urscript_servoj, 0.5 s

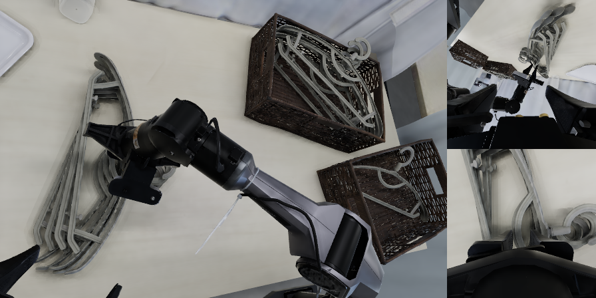R joints 50 132 -116 -1 66 -114, 328 99 93, 14 14 -98, -26 -95 -18, 25. L joints -84 21 -30 38 62 114, 133 183 246, 60 -57 -57, 50 82 -28, 99. Camera 162 206 684, 26 -45 -85, -8 -89 45
servoj([0.8730, 2.3005, -2.0268, -0.0118, 1.1586, -1.9884]) # right
rq_move(191) # right
servoj([-1.4735, 0.3694, -0.5252, 0.6625, 1.0868, 1.9950]) # left
rq_move(3) # left

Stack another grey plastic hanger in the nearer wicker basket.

servoj([0.8759, 2.2994, -2.0454, -0.0254, 1.1505, -2.0011]) # right
rq_move(190) # right
rq_move(0) # left
